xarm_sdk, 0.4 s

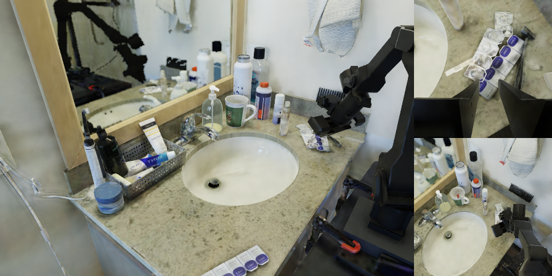R 235 -305 59, 40 -22 -89, -49 -87 0, 27. Camera 37 577 524, 54 -67 -51, -78 -62 -1
arm.set_servo_cartesian([235.1, -304.6, 59.1, 179.9, -27.2, -29.1])
arm.set_gripper_position(271)

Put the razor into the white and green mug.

arm.set_servo_cartesian([185.0, -345.5, 57.8, 179.9, -27.5, -38.2])
arm.set_gripper_position(279)
